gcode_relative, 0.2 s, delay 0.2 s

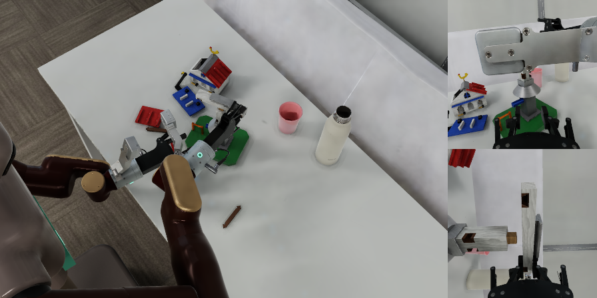R 595 -6 206, 97 25 -1, 1 -1 100, 14. L 458 54 103, 99 -14 2, -14 -98 -11, 36. Camera 154 -519 1218, 30 39 -87, 80 -60 0

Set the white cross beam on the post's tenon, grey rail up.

T1 G91 G1 X0.0 Y0.0 Z0.0 A0.0 B0.0 C0.0 S0.0
T2 G91 G1 X4.2 Y3.6 Z-2.1 A-2.1 B1.3 C0.0 S36.7
